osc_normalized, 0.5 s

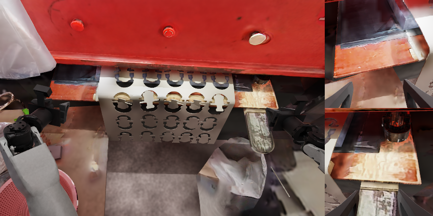R 565 -449 87, 83 3 -56, -1 -100 -6, 49. L 632 361 77, 80 -20 -57, -27 -96 -5, 64. Camera 259 58 769, 44 -10 -89, -8 -99 7

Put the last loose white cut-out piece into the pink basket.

done
